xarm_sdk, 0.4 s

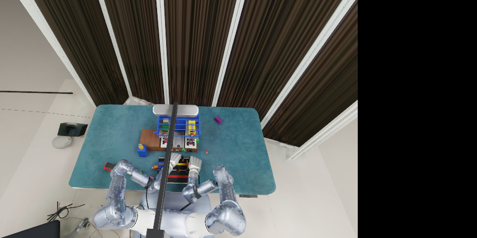R 370 -72 30, 15 65 -74, 97 -24 -1, 51, tips -24 91 115, -39 132 134, -34 77 77, -48 82 64, -65 80 58. L 371 -27 34, -12 -49 -86, 97 -25 0, 60, tips -4 89 128, 11 137 149, 13 82 72, 32 78 72, 49 80 66. Camera -93 -35 1273, 56 3 -82, 5 -100 0
right.set_servo_cartesian([369.9, -71.9, 30.5, -179.4, -42.0, 75.8])
right.set_gripper_position(410)
right.move_thumb(-24.4, 91.0, 115.3)
right.move_index(-39.3, 132.3, 134.5)
right.move_middle(-34.3, 77.5, 77.0)
right.move_ring(-47.6, 81.6, 64.5)
right.move_little(-65.2, 80.3, 58.1)
left.set_servo_cartesian([370.5, -26.7, 34.2, 179.8, 30.3, 75.6])
left.set_gripper_position(493)
left.move_thumb(-3.9, 88.6, 127.5)
left.move_index(11.1, 137.0, 148.7)
left.move_middle(13.1, 81.7, 71.5)
left.move_ring(32.4, 78.5, 72.2)
left.move_little(49.3, 80.1, 65.6)

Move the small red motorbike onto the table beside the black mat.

right.set_servo_cartesian([371.5, -72.5, 37.9, -179.9, -42.1, 75.9])
right.set_gripper_position(297)
left.set_servo_cartesian([370.5, -26.6, 34.1, 179.8, 30.3, 75.6])
left.set_gripper_position(556)
left.move_thumb(-3.9, 89.0, 127.1)
left.move_index(11.1, 136.7, 148.7)
